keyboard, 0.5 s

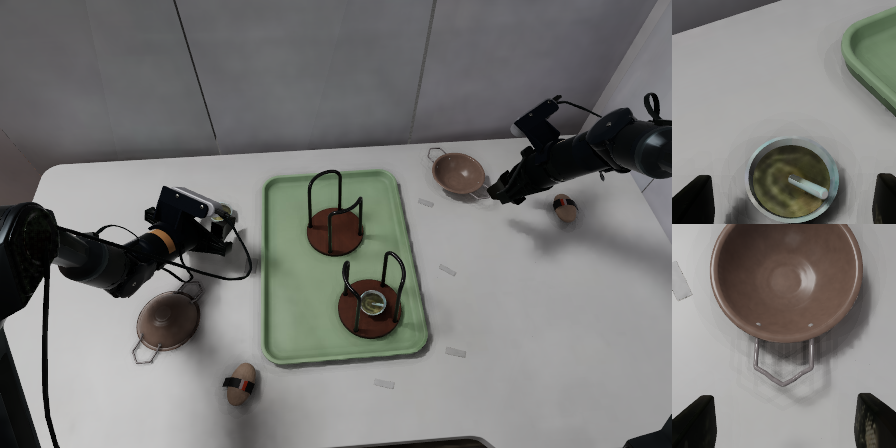R 295 609 503, -31 86 39, 78 -1 63, 60. L -221 667 472, 38 50 78, 90 1 -44, 67. Camera 699, 0 83 56, 100 0 0

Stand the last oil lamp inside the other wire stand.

R> x1 L> d2 f6 w5 x37
